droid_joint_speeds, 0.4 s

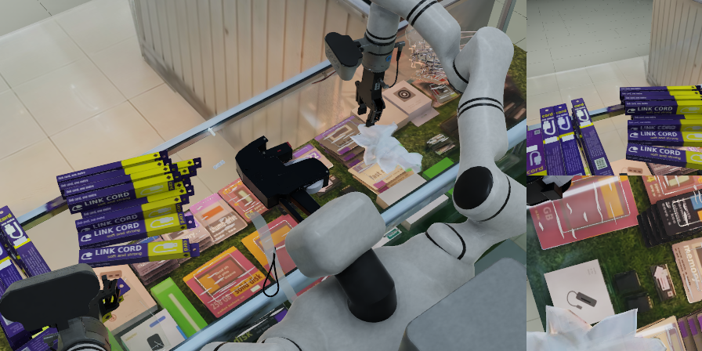R joints 62 56 -110 -45 -97 -107 110, 392 -383 39, 0 0 -100, 96 -28 0, 33. L joints 43 -56 -1 122 45 85 -179, 240 313 232, 78 -24 -57, -30 -95 -1, 62. Camera -285 402 1015, 52 -40 -76, -60 -80 0

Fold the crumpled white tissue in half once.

[-0.10, 0.04, 0.01, -0.14, 0.01, 0.07, 0.08, 0.48, 0.00, 0.00, 0.00, 0.00, 0.00, 0.00, 0.00, 0.00]
